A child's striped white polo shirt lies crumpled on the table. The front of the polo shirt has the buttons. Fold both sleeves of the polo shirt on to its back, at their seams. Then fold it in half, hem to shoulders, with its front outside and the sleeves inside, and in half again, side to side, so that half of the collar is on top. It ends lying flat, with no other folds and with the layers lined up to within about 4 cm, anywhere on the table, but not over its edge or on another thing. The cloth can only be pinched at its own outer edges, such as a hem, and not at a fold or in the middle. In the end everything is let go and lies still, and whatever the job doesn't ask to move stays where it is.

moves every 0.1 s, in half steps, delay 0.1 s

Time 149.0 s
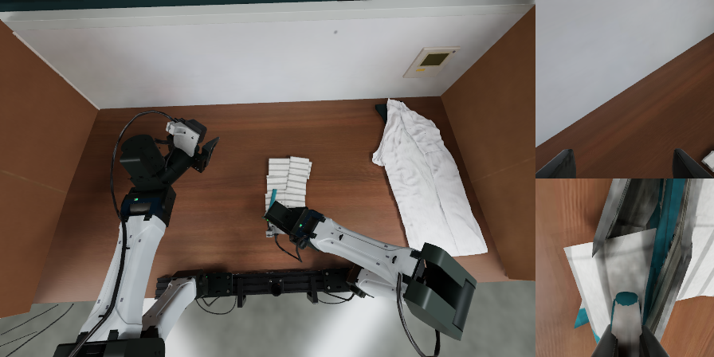C568 R524687286510594534491467594011 L460624331548528583583515447050

R499496504
R499496504
R499496504
R499496504
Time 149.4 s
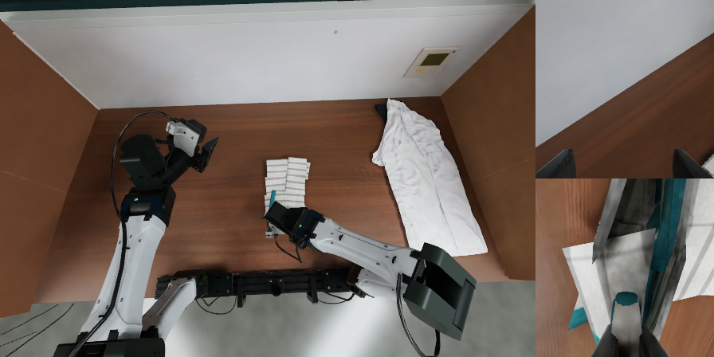C568 R524687285510594533491467594011 L460624331548528583583515447050

R499496504
R499496504
R499496504
R498496502
R498498502
R498498502
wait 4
R500502482492502500490
R501506467485502499490
R501508459482502500490
R499506467484502502490
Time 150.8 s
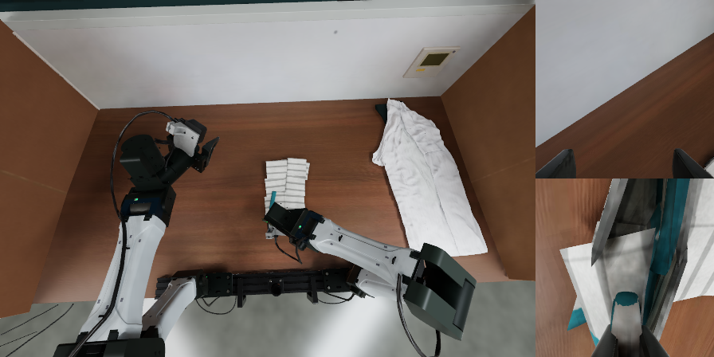C568 R524688283510595531490470595011 L460624331548528583583515447050

R497506468486504501490
R499506467486504501490
R499506469486504501490
R500506471486504501490
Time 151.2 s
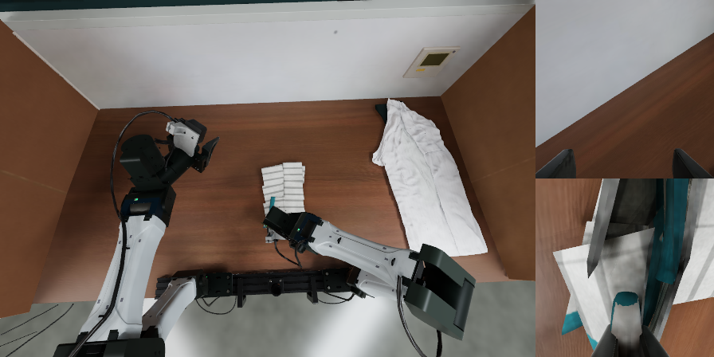C568 R524689280510596527491474596011 L460624331548528583583515447050

R500508471486504501490
R502508471486504501490
R503508469485502499490
R504506474487502499490
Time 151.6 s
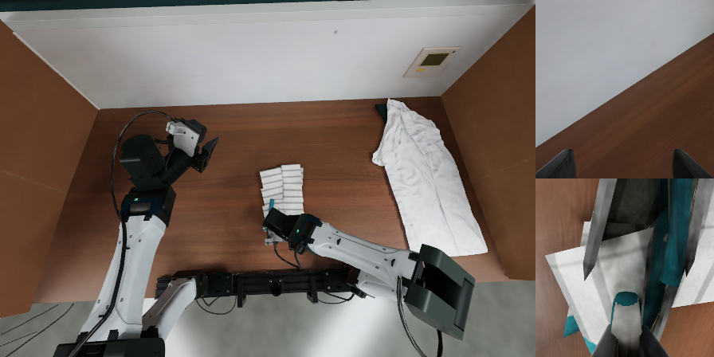C568 R523689277510597523492478597011 L460624331548528583583515447050

R504506481489502498539
R505506485491502498539
R504504489493502497526
R506504490
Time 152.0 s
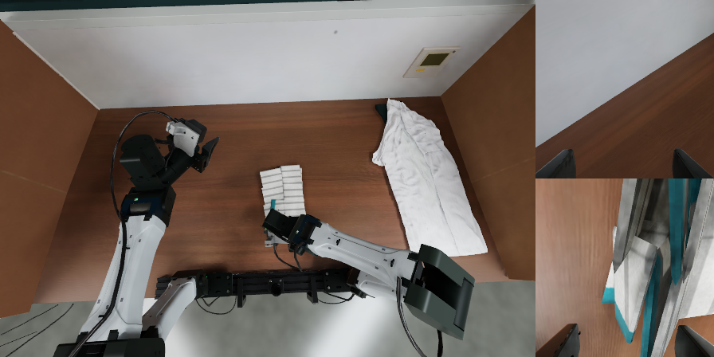C568 R523690275509598520492481598049 L460624331548528583583515447050

R504502491
R503502493
hold
hold
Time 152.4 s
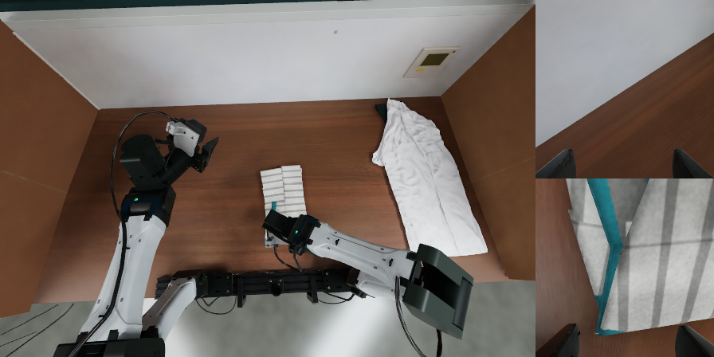C568 R524690274510598518492483598049 L460624331548528583583515447050

hold
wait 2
R513474505 L515522484496508511500
R527450510 L531542466489518523500
R514450515503500505500 L528538469490516521500
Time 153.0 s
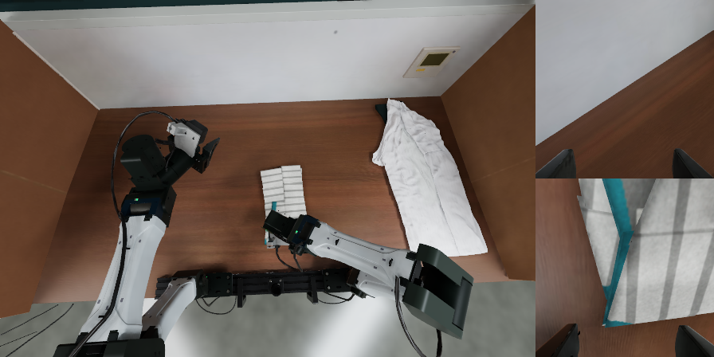C568 R527689273515598515492486599049 L462626329549531581582515445050

R508438527507498513500 L529538467494520526500
R520432526507498511500 L532544460491522531500
R515446523506498509500 L526534470494518526500
R512448528507500513500 L524532472498520529500
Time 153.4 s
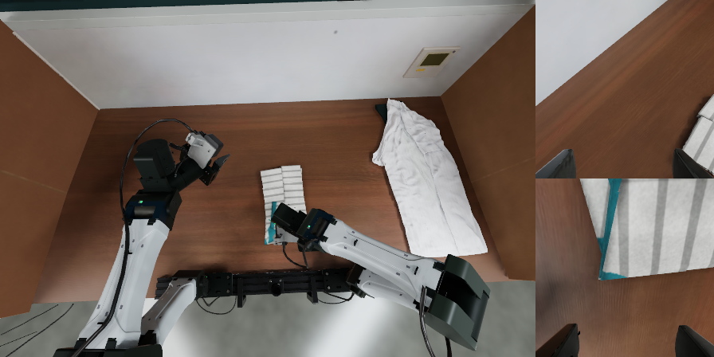C568 R531681275514598515495486599049 L468634322554544572573517434050

R525452527507504513500 L529540467493522534500
R520460524507502511500 L523530474496516528500
R518462527508506517500 L521526477498518529500
R527468529506512519500 L524534470495520534500
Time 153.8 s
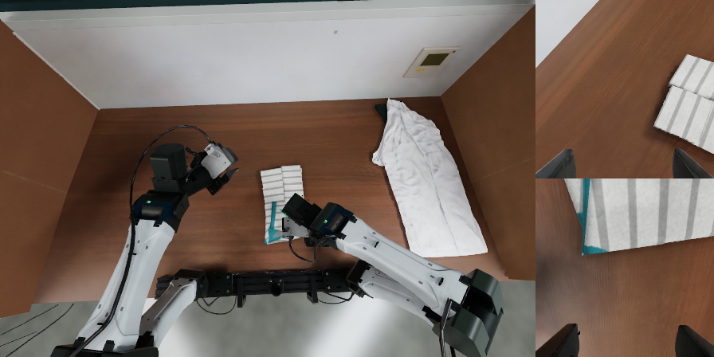C568 R535676277511598516500484599049 L473641316555556562562522425050

R522472524507510515500 L519524477496516528500
R525474521507510515500 L522526481498518529500
R532478524506514517500 L525534476493520532500
R527482520505510513500 L519526483496516526500
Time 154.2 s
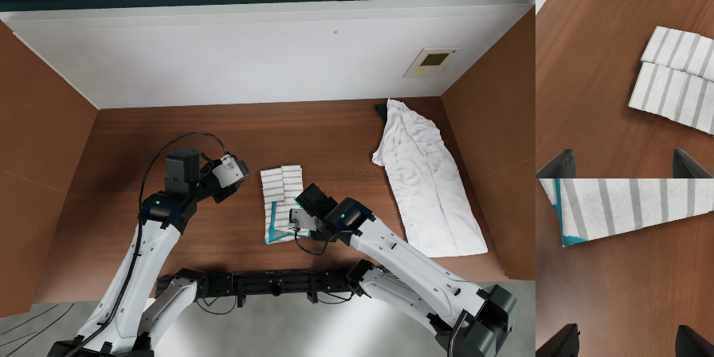C568 R540673281505598518511482598049 L479648309554567552550524417050

R529482518505510515500 L519528485496516528500
R535482519504512516500 L526534478493520532500
R528484514505510513500 L521528485494516526500
R528484516505508515500 L522530487494516528500
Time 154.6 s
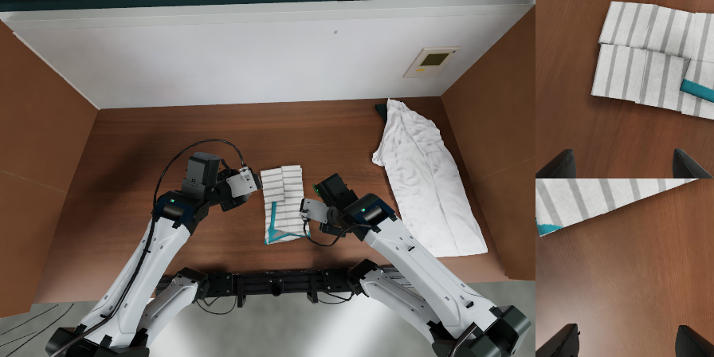C568 R546670285500598519524481595049 L484655303550577540536524410050

R533482519506512517500 L526534480493518532500
R526484517505508513500 L521526485494516526500
R524482517507508515500 L521530485494516528500
R530478524508512517500 L526534480493518530500
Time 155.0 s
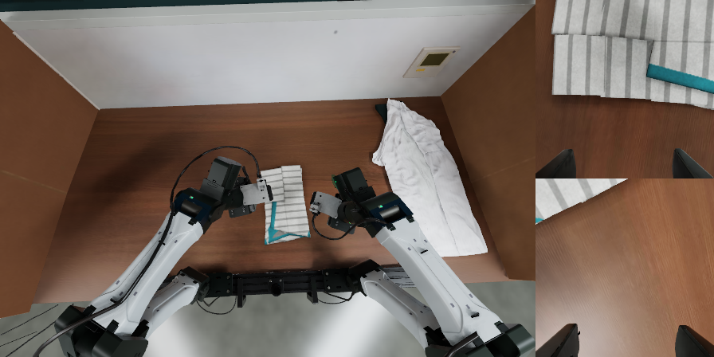C568 R551669287496598520534483593049 L488661297542585530523522405050

R523478521509510514500 L523526485496516526500
R522474526512510516500 L521532485494516528495
R527468531512512518500 L528534479493518530495
R521468530514510515500 L524528486493516524500
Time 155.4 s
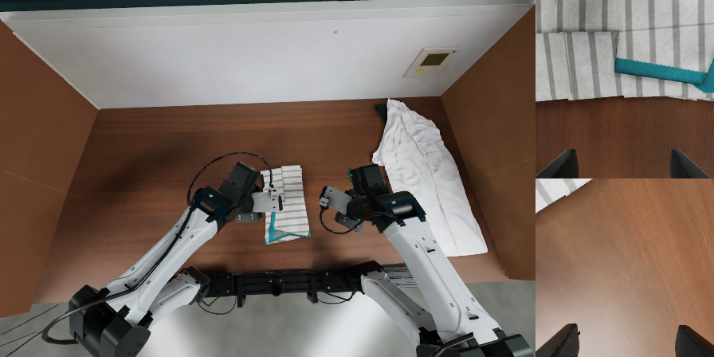C568 R557668289491598520545486588049 L493667292533592520509518402047

R522466532514510515500 L523532485492516527500
R528468533514512517500 L528536479492518528500
R523472530513508513500 L527528484493516524500
R521474528511508514500 L523530485493514524500
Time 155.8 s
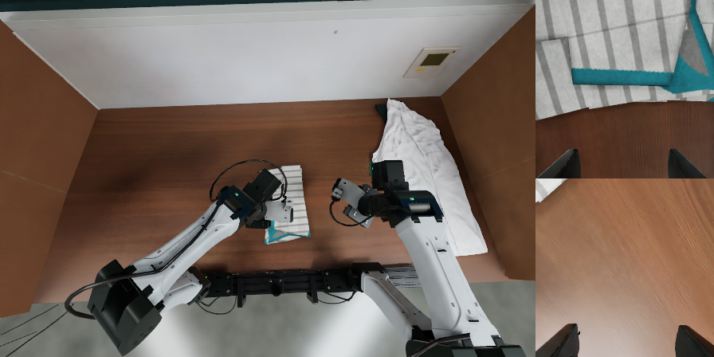C568 R562665292487596524555487583049 L498674286522597510496511401046

R521474530511508514500 L524524488495514524500
R526472533513510511500 L527528486493516524500
R516476525512504508500 L517520492496508517500
R514478524512502508500 L514516499497506513500
